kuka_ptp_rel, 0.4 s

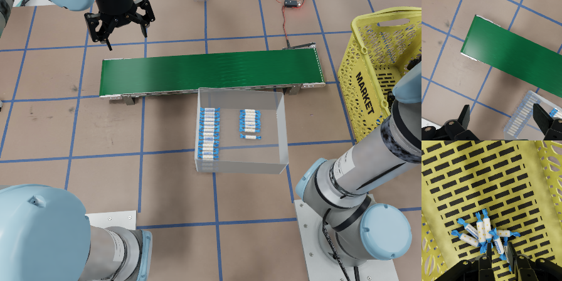R joints 40 -85 127 -134 -90 -30, 378 -610 62, 0 1 -100, -33 -94 -1, 26. L joints -96 -90 -89 -91 93 -32, 477 199 342, -1 5 -100, 43 -90 -5, 89. Camera -38 20 897, 39 -2 -92, -6 -100 -1

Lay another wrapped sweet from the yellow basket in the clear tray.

R: PTP_REL {A1 3.21, A2 -0.41, A3 1.18, A4 -0.76, A5 -0.08, A6 19.33}
L: GRIP(89.0)
